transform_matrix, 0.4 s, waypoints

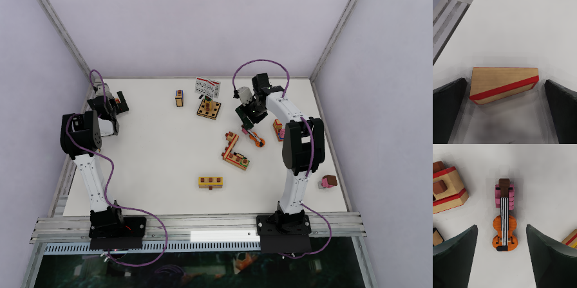R 413 -208 84, 28 29 -92, 67 -74 -3, 54. L 578 436 19, 91 30 -27, 31 -95 -1, 87. Camera -154 -36 928, 48 -3 -88, -2 -100 2
right matrix: 0.684 0.673 0.280 0.413 0.609 -0.739 0.288 -0.208 0.401 -0.027 -0.916 0.084; gripper: 0.054
left matrix: 0.259 0.314 0.913 0.578 0.079 -0.949 0.304 0.436 0.963 -0.007 -0.271 0.019; gripper: 0.087

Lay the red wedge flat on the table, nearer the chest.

right matrix: 0.687 0.669 0.286 0.417 0.615 -0.744 0.262 -0.207 0.388 -0.004 -0.922 0.066; gripper: 0.053
left matrix: 0.260 0.315 0.913 0.578 0.079 -0.949 0.305 0.437 0.963 -0.007 -0.271 0.019
